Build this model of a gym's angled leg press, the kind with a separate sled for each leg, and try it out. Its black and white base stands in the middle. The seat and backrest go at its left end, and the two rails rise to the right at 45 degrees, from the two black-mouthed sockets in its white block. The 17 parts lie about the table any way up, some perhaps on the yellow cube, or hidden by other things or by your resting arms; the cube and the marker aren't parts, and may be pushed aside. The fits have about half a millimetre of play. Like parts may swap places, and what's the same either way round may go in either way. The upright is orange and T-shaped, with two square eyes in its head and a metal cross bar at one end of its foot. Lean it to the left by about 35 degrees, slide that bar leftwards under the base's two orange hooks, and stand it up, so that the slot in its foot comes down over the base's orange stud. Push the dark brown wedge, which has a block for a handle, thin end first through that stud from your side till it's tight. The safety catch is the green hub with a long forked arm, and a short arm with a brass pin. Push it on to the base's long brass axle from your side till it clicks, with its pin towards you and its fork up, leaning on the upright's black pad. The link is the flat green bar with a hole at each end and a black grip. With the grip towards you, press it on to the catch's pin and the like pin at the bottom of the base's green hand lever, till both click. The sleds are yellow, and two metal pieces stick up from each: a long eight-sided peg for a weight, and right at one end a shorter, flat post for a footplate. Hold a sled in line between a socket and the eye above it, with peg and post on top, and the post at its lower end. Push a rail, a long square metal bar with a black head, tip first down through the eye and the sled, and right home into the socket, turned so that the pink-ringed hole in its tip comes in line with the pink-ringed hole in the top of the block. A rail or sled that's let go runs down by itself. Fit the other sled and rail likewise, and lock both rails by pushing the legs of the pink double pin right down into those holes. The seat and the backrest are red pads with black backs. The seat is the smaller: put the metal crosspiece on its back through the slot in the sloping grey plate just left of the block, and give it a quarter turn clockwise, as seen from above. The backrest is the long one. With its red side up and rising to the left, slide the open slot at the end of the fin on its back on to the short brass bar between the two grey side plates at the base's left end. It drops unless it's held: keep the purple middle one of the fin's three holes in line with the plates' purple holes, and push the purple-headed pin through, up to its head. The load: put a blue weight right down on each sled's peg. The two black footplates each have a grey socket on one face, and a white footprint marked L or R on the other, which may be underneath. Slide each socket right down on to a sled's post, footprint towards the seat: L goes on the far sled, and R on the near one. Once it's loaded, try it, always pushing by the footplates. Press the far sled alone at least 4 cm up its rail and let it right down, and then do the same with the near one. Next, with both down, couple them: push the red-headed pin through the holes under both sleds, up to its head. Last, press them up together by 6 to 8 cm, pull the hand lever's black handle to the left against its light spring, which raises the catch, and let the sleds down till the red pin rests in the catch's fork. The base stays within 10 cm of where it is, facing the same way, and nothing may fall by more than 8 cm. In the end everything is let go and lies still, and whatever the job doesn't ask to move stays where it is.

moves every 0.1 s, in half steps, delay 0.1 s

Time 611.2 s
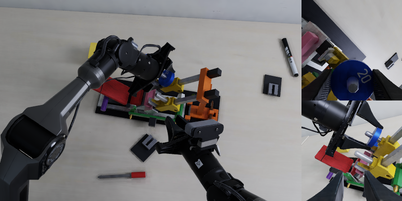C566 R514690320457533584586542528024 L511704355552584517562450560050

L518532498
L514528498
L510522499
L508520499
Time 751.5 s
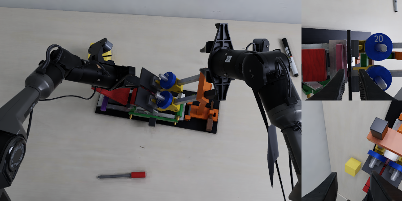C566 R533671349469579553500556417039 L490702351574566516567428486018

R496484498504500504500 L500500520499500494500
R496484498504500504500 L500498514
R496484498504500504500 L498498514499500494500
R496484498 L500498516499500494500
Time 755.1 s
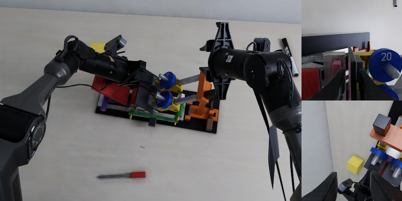C566 R532669349467577555499558418039 L498709356577563505563423488018

L504500504
L504500504
L504500504
L504500504
L504500504
L504500502
hold
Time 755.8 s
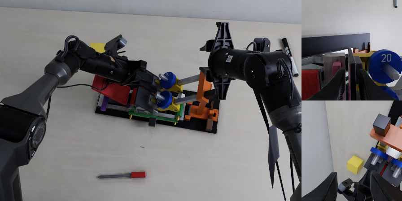C566 R532669349467577555499558418039 L498710356577563505563424488018

hold
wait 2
L504496496
L505492493
L507490491
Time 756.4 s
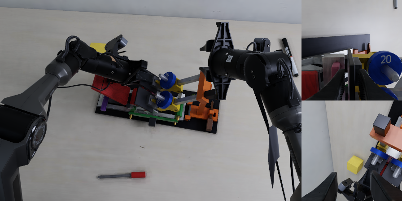C566 R532669349467577555499558418039 L499710356577563506563424488018

L507486493
L509484495
L509482495
L511478495
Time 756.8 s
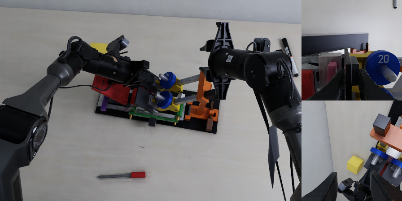C566 R532669349467577555499558418039 L500709356577563506563423490018

L513476494
L515474494
L519470492504504498500
L521468491504504498500
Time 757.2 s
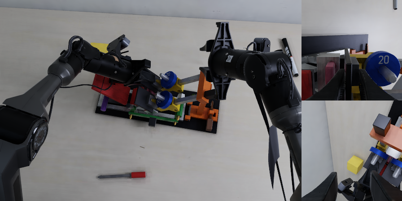C566 R532669349467577555499558418039 L500709356577564506564424491019

L519468492504504498500
L519468490504504498500
L519468490504504498500
L519470490504504500500
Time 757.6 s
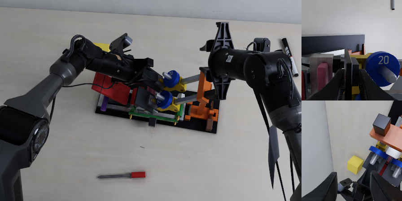C566 R532669349467577555499558418039 L502707356577563506564423491019

L519470490504504500500
L519468490504504500500
L519470492504504498500
L519468492504504498500
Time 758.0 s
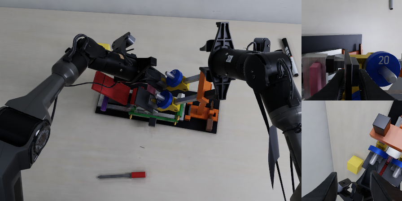C566 R532669349467577555499558418039 L504705355577564506564424491019

L519468490504504498500
L519470490504504498500
L519468490504504500500
L519468490504506500500
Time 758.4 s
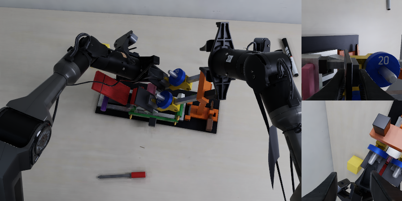C566 R532669349467577555499558418039 L506703355577563506564423491019

L519468490504506500500
L519468488504506498500
L519470488
L519470488
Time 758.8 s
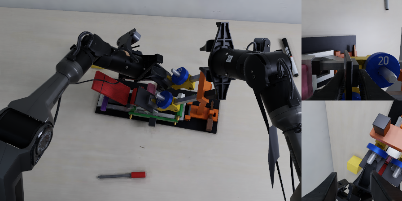C566 R532669349467577555499558418039 L508701355577564506564424490019

L515474488
L511478489
L509480489
L507480487
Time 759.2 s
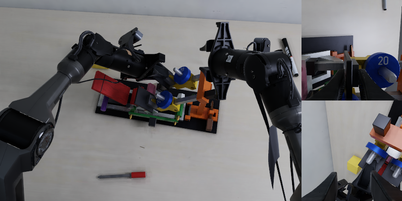C566 R532669349467577555499558418039 L509700355577563506564424490019

L507482487
L507482489
L507482489
L507480489
L507480487
L507482487
L507482489
L507482489
L507482487
L507480489
L507482489
L507482487
L507480489
L507482489
L507482489
L507482489
L507482489
L507482489
L507482489
L505486491
L502490496
L502490498
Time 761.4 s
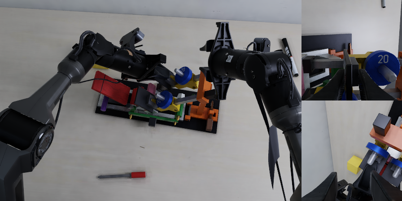C566 R532669349467577555499558418039 L510699354577563505564424489019

L502490498
L494498499502500500506
L486508502502500500506
L478516505
L471526507
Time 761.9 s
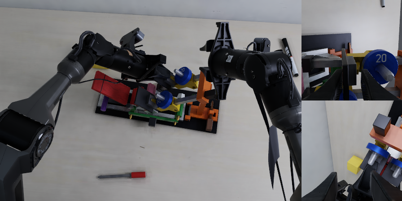C566 R532669349467577555499558418039 L510699354577563505563424488024

L467532510
L465534510
L465536512
L467534512
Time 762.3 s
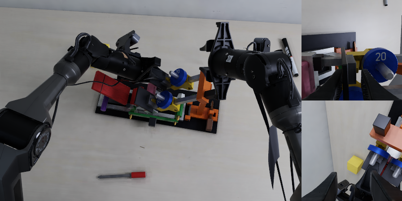C566 R532669349467577555499558418039 L506702354577563505563424487024

L473530511
L477530509
L477532509
L481530506
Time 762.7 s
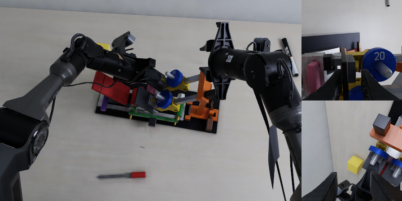C566 R532669349467577555499558418039 L503704355578563505563423486024

L481530508
L479530509
L481528506
L481530506494496501500
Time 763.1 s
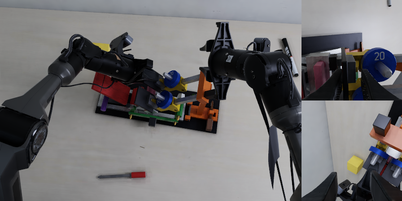C566 R532669349467577555499558418039 L502705355578563506563423486024

L481530506494498501500
L483528506
L486524504
L490520501
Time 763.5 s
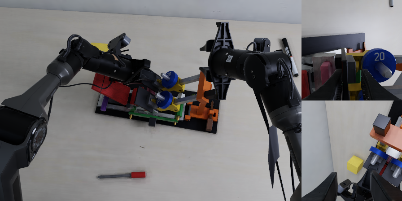C566 R532669349467577555499558418039 L501707356578563505563423487024

L490520501
L490520501
L490520501
L490520501
L490520501
L492518501
L494512501
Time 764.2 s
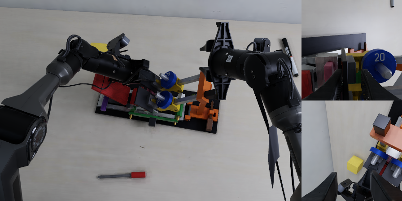C566 R532669349467577555499558418039 L500708356578563505563423487024

L498506500
L498504500
L498504500
L498504500
L498504500
L498504500
L498504500
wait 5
L482488500506494499500
L466476500510490499500
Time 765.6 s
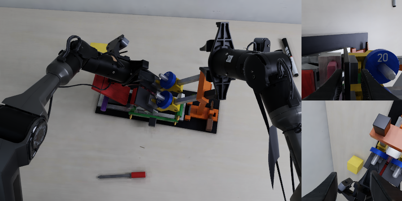C566 R532669349467577555499558418039 L499709356578563505563423489024

L456464501514486498500
L455450507518486498500
L466454500514492498500
L477462493510498501500
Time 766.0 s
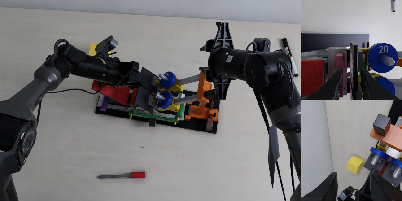C566 R532669349467577555499558418039 L492706355577562511563423489024

L488468481508502503500
L491472473507506505500
L490480465503508506500
L489486461500508504500
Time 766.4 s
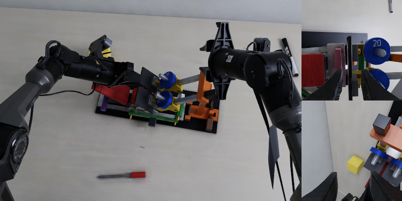C566 R532669349467577555499558418039 L490702352577563513564425486024

L492492467498506502500
L495496472498504500500
L495498478
L498498480498502498500
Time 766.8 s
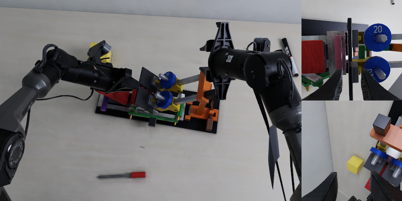C566 R532669349467577555499558418039 L489702347576564510565425486024

L500496486
L501494488500502498495
L502492486500502496495
L502494484
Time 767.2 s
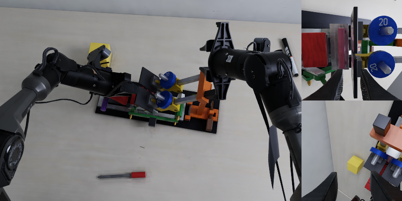C566 R532669349467577555499558418039 L488704345576564507565425487022

L503492488500500496500
L503490494
L502486498
L502486500
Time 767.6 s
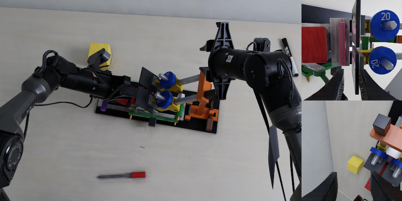C566 R532669349467577555499558418039 L488705343577564506564424488020

L502486498
L502486498
L502486498
L502486500
L502486500
L502488500
L502490500
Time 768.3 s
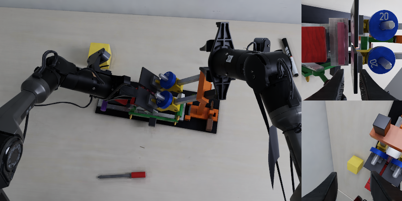C566 R532669349467577555499558418039 L488704343577564507564424488020

L502490500
L502492500
L502494500
hold
hold
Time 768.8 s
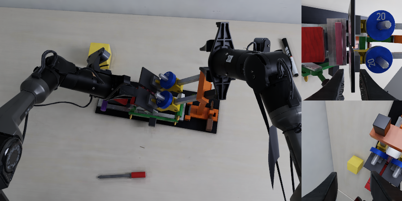C566 R532669349467577555499558418039 L488703343577563507563424488020

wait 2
L512508501496504500500
L522516499492510501500
L518516500492508501500
L520524498488508503500
L520528496489510505500
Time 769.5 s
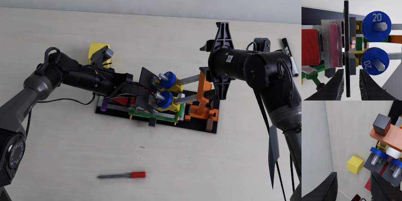C566 R532669349467577555499558418039 L491703343578562504562423487020

L518528498489508505500
L514526496493506505500
L512526497494504503500
L514524496
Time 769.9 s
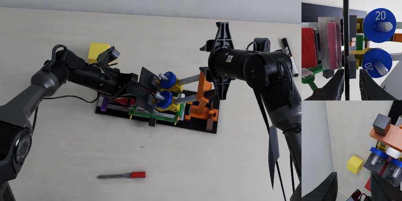C566 R532669349467577555499558418039 L493705343578563499562423488020

L514526498
L516524500
L512520503
L509516505
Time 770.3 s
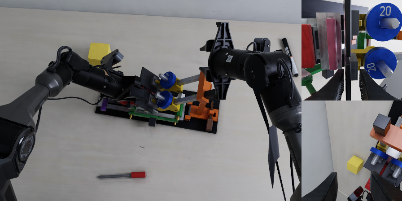C566 R532669349467577555499558418039 L495708342577563496562423489020

L505512507
L503512508
L501512508
L501512508
L503514508
L503512508
L501514508
L501512508
L501512506
L501512508
L501512508
L501512506
L503512506
L501514506
L501514506
L501514506
L501512506
L501512506
L501510506
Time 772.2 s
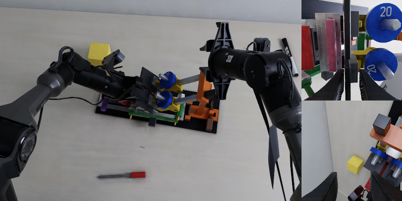C566 R532669349467577555499558418039 L496708342577563496562423489020

L502510504
L502510504
L502508504
L502508504
L502508504
L504504502
L508500497
L508498497
L508494497
L510490499
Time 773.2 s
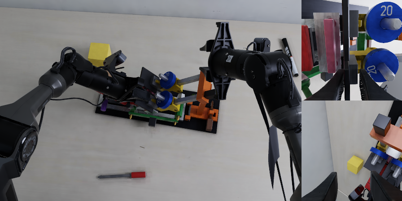C566 R532669349467577555499558418039 L497709342577564496563423488020

L510488499
L514484498
L516480496
L518480496
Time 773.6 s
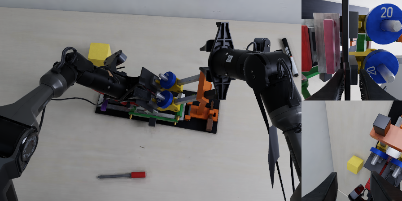C566 R532669349467577555499558418039 L497708342577564496563423490020

L520478496
L519476494
L517476494
L517476494
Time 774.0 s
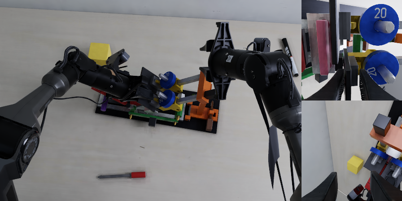C566 R532669349467577555499558418039 L499707342577564496564423490020

L518476496
L518476496
L517476494
L517474494
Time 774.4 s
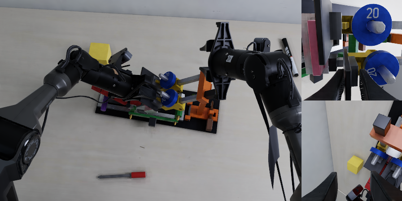C566 R532669349467577555499558418039 L501705341577564496564423490020

L517476494
L518474496
L518474496
L517476494
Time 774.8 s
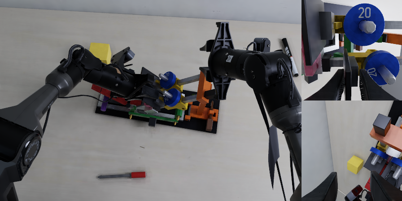C566 R532669349467577555499558418039 L503704341577564496564423490020

L517474494
L517474494
L515474494
L517474494
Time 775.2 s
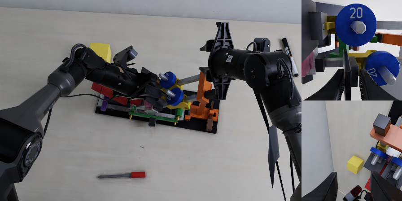C566 R532669349467577555499558418039 L504702341577564496564424490020

L517474494
L516474496
L512478497
L509482495
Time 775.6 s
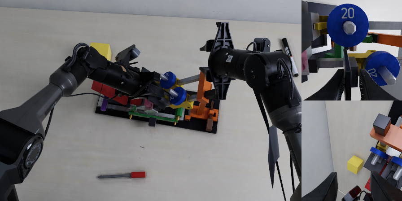C566 R532669349467577555499558418039 L506700341577564496564424490020

L507484495
L505484495
L505484495
L505484495
L505486495
L505484495
L506486497
L504488498
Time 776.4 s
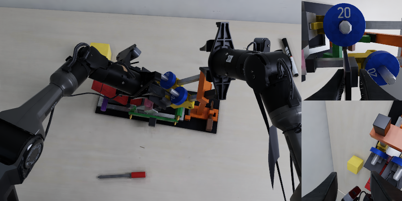C566 R532669349467577555499558418039 L507700340577564496564424490020

L504488498
L504488498
L504488498
L504488498
L504490498
L502492500
L502494500
L502494500
L500494500
L500494500
L500494500
L500494500
L500494500
L500494500
L500496500
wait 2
L490506503502500500505
L483516506502500500505
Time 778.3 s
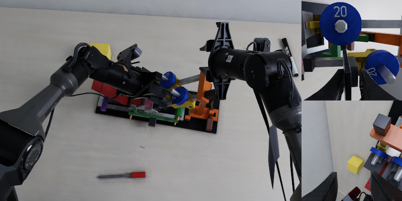C566 R532669349467577555499558418039 L507699340576564496564424489021

L475526507
L469536508
L465544510
L465546510
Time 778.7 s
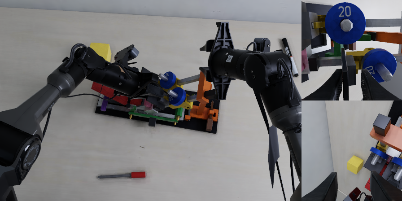C566 R532669349467577555499558418039 L504700340577564497563423487024

L473540507
L476540505
L478542505494500503500
L480540504494498503500
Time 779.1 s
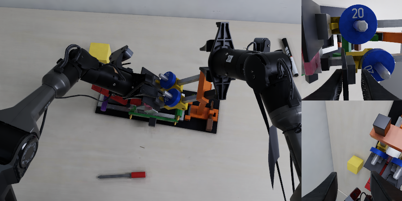C566 R532669349467577555499558418039 L501702341577563498562423486024

L480542502494498503500
L480542502494500503500
L484540502494500503500
L482540502494500503500
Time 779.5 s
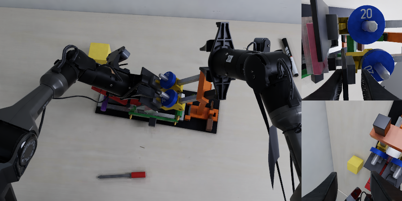C566 R532669349467577555499558418039 L499704342577563498562423486024

L482540500492500503500
L484538500492498503500
L488536499492498503500
L490532497492500503500
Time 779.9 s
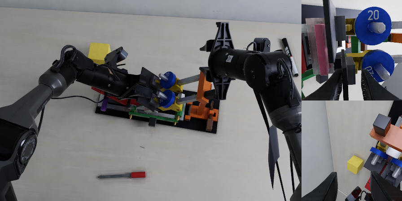C566 R532669349467577555499558418039 L498705343577563498563423486024

L492530497494500503500
L492530497494500503500
L492530497494500503500
L492530497494500503500
L492530497492500503500
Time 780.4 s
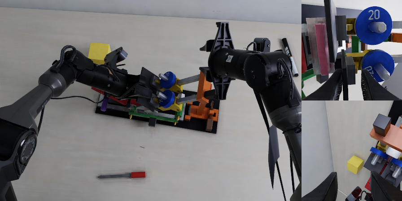C566 R532669349467577555499558418039 L498706342577563498563423486024

L494526499494500503500
L494522499
L496520498
L496520498
L496520498
L496522498
L496520498
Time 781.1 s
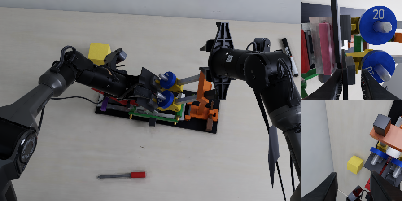C566 R532669349467577555499558418039 L497707343577564498563423487024

L496516498
L496514496
L498514496
L498514498
L498512498
L498512496
L498512496
L498512498
L498512498
L498512496
L498512498
L498512498
L498512496
L498512496
L498512496
L498512496
L498512496
L498512498
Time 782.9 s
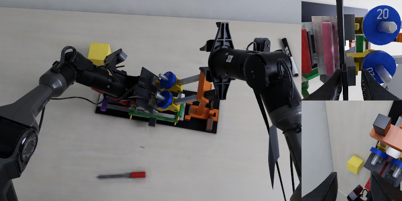C566 R532669349467577555499558418039 L497708342577564497563423487024

L498508498
L498506498
hold
hold
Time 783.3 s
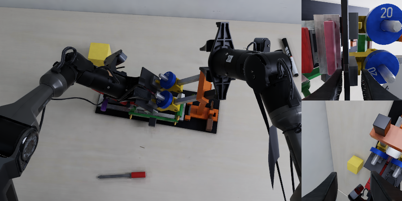C566 R532669349467577555499558418039 L497709342577564497563424488024

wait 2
R490500487506496497500 L484490502502496500500
R483498474511494493500 L470478504506492499500
R472498453521486487500 L460468505510488497500
R462498438528480483500 L459460509514488496500
R466502438534478480500 L469464510514490498500
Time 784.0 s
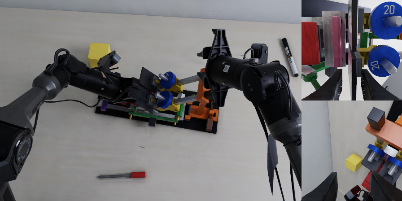C566 R530668344468574558505563422039 L492707341577564499563423489024

R471504443538476479500 L475472509512492499500
R479508458538476479500 L487482508508494499500
R482508468538476479500 L493488507506496499500
R485510478538476477500 L495490507
